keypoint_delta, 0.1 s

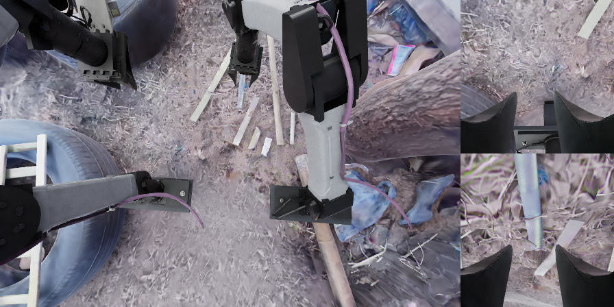R 21 557 345, 0 100 5, 99 1 -16, 47. L -280 388 243, 2 96 28, 100 0 -7, 41. Camera 639, -4 99 16, 100 4 0

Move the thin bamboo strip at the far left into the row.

R498499518499501505508499510 L500500500504500500495500501
